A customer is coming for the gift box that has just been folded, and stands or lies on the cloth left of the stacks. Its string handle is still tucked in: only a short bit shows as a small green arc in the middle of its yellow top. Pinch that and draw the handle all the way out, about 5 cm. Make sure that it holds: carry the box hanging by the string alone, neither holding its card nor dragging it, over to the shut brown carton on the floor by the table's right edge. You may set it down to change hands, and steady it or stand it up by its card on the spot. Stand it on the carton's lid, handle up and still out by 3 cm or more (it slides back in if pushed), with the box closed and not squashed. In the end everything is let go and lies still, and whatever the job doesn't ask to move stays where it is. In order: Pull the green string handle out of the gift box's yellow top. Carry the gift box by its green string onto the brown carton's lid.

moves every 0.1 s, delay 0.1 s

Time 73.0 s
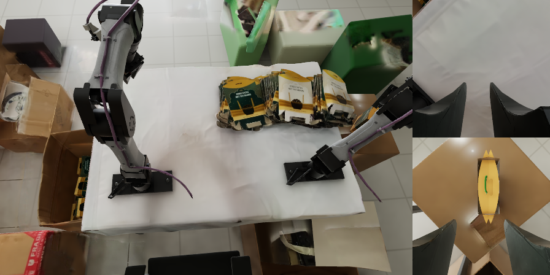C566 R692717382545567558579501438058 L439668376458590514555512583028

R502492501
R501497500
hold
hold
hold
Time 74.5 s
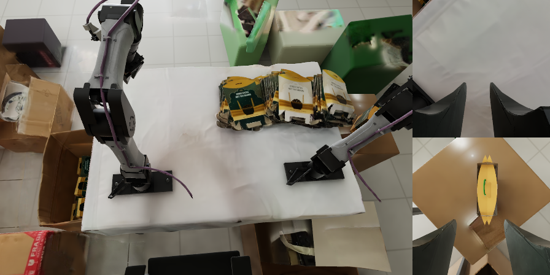C566 R692714383546566560579500439058 L439668376458590514555512583028

done
